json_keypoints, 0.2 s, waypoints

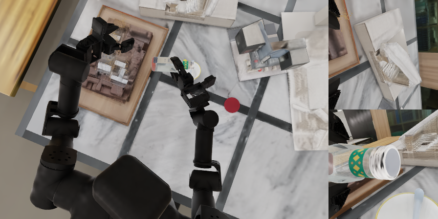R 565 84 174, 58 71 -39, -40 -17 -90, 57. L 596 320 263, 80 -26 -54, -29 -96 3, 82. Camera 239 -10 1115, 11 5 -99, 37 -93 0
{"right": {"points": [495.3, -1.6, 220.4, 580.5, 90.6, 208.4, 549.9, 77.6, 138.9]}, "left": {"points": [500.2, 351.4, 327.9, 580.9, 271.4, 263.9, 610.9, 369.3, 261.2]}}

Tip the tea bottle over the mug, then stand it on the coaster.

{"right": {"points": [490.7, -9.0, 227.4, 568.5, 78.3, 194.9, 554.8, 70.7, 162.0]}}
